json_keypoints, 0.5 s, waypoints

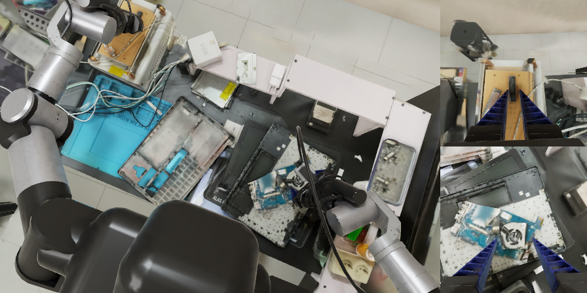R 298 -253 64, 21 37 -90, 87 -49 0, 79. L 586 414 133, 56 -1 -83, -1 -100 0, 26. Camera 180 -25 1123, 12 5 -99, 35 -94 0
{"right": {"points": [273.1, -298.0, 172.2, 254.8, -229.2, 63.5, 341.8, -277.4, 63.8]}, "left": {"points": [519.6, 415.1, 232.9, 586.1, 390.8, 133.3, 586.8, 436.7, 133.1]}}

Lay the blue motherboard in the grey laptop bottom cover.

{"right": {"points": [273.1, -298.1, 172.2, 254.3, -229.2, 63.5, 342.3, -277.9, 63.9]}, "left": {"points": [505.6, 417.7, 262.7, 572.1, 393.8, 163.0, 572.6, 439.8, 162.9]}}
